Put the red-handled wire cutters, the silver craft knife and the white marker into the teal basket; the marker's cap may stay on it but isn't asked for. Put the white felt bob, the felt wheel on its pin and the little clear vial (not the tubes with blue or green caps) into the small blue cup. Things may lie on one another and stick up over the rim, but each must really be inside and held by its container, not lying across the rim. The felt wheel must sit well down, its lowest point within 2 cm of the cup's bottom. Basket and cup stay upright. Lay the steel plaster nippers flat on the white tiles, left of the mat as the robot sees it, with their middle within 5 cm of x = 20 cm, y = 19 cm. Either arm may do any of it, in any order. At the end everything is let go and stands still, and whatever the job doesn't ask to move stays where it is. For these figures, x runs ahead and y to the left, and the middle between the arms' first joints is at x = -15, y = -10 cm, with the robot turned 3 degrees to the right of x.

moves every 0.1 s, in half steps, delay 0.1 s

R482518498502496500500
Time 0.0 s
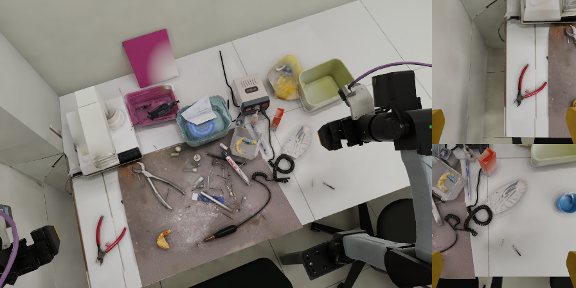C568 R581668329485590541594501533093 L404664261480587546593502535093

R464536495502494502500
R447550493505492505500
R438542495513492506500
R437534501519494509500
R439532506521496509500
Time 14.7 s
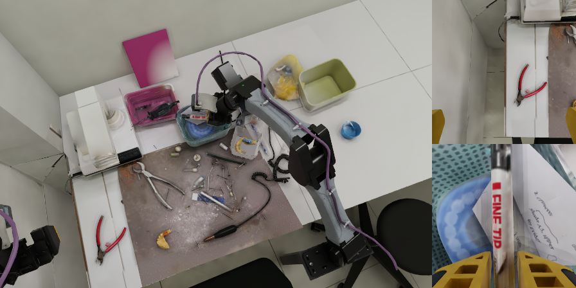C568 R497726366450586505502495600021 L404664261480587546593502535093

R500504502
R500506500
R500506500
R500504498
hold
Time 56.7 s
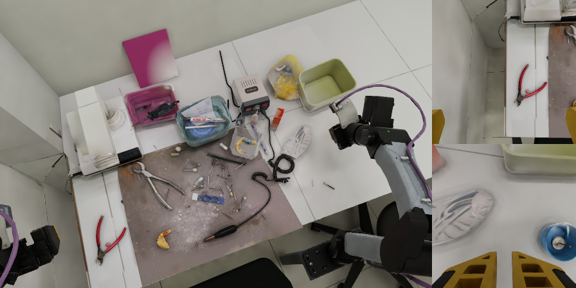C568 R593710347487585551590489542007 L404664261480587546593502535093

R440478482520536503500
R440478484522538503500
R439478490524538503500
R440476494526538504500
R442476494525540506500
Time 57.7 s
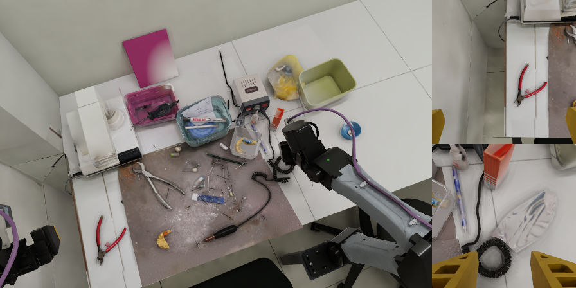C568 R559709335501580560598487517037 L404664261480587546593502535093

R440478494523540507500
R443478492521540507500
R443482490520540505500
R443484488520540505500
R444486484520538503500
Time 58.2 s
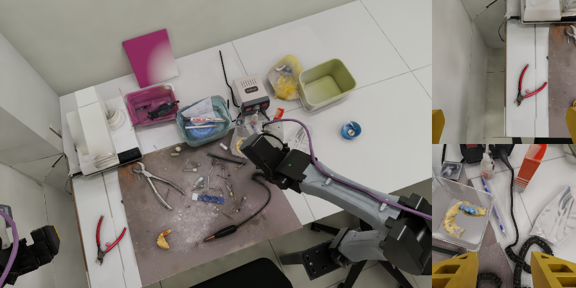C568 R541708331508576564599489500037 L404664261480587546593502535093

R448488483520538503500
R448488483518536502500
R450490485518536500500
R450494485518536498500
R451500489518534498500
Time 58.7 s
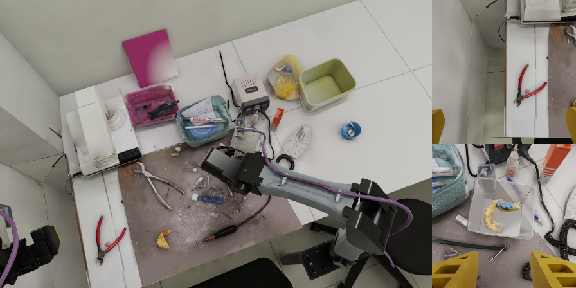C568 R523708327515573567598495483037 L404664261480587546593502535093

R453508491519534497500
R458516500521534497500
R457522506523532495500
R466534515523530495500
R472540524523528493500
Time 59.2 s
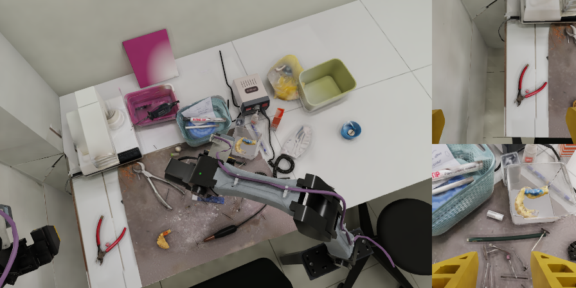C568 R506714326525569568594500465037 L404664261480587546593502535093

R483546532521526491500
R491546535520522489500
R506532527516516488500
R522526527512514486500
R530518528510512483500
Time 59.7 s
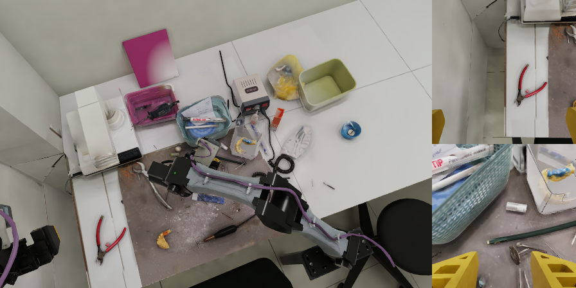C568 R498725330533565568588504453037 L404664261480587546593502535093

R532520533508510483500
R534520533507508481500
R536518529505508480500
R533512525506506483500
R531508522506504483500
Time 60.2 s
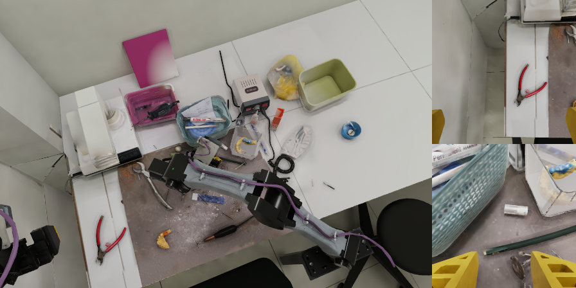C568 R499730333538564567586503449037 L404664261480587546593502535093

R533508521504504482500
R533512521504504482500
R533514523504504482500
R530510520504504482500
R526504516506502485500
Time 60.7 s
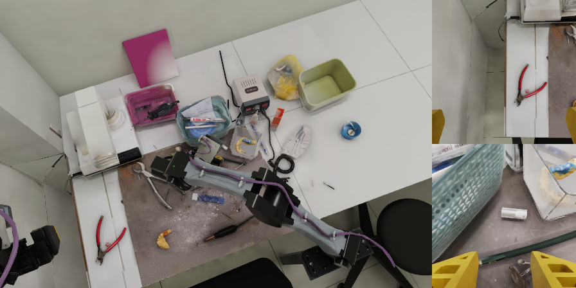C568 R501732335540564566585501447037 L404664261480587546593502535093

R524498513506502485500
R527496512506500485500
R527496512506500485500
R527496512506500485500
R525498509504500486500
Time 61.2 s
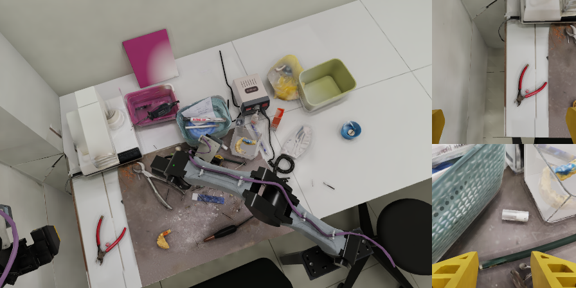C568 R501732336541563566585501447037 L404664261480587546593502535093

R522502505502500488500
R516504502499500490500
R508504499
R502504498
R500504498
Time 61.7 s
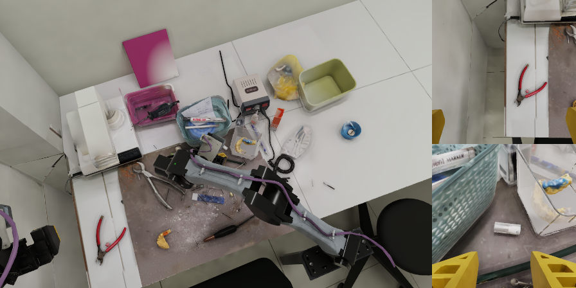C568 R504732337545559567584497447037 L404664261480587546593502535093

R498504498
hold
hold
hold
hold
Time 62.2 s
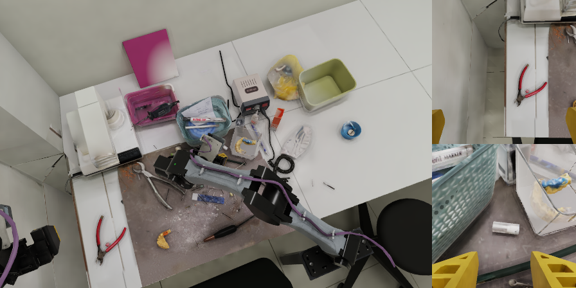C568 R505733337545559567584496447037 L404664261480587546593502535093

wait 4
R500502502
R503506506500504502500
R507510511
R508512513
R510512516500506502500
R510512517500506502500
R508516517500506502500
R506514517500506502500
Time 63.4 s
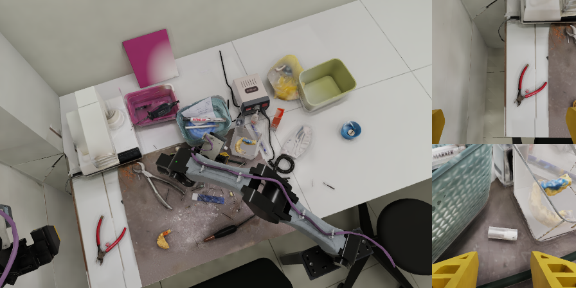C568 R507735338548558566583494445037 L404664261480587546593502535093

R502506512501504504500
R502504512501504504500
R504504513501504504500
R506508517501506504500
R507510519501506504500
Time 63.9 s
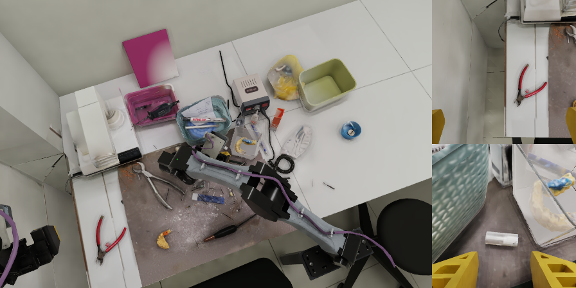C568 R508737340549558564582493443037 L404664261480587546593502535093

R504510515501504504500
R502508514501504504500
R500508514501504506500
R502510516501506504500
R503510519501506506500
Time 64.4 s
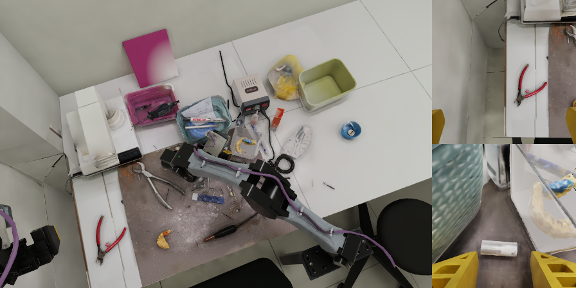C568 R509738342551558563581492442037 L404664261480587546593502535093

R504506517501504506500
R505504511501504504500
R503504508
R501504508
R501504508
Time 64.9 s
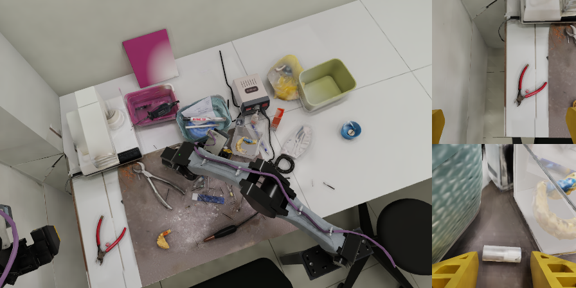C568 R510739343552558563580492441037 L404664261480587546593502535093

R501504508
R501504508
R501504508
R499504506
R497504504
R494504501
R492504499
